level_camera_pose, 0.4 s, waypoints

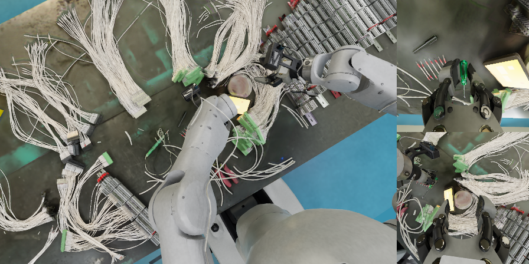R 201 690 273, -73 64 24, 31 0 95, 60. L 26 870 163, -12 98 18, 82 0 57, 16. Camera 921, 0 100 9, 100 0 0
R550672318427564524531500595060 L507717291488598518582500557016

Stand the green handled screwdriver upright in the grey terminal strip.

L494706284482595526583500556000
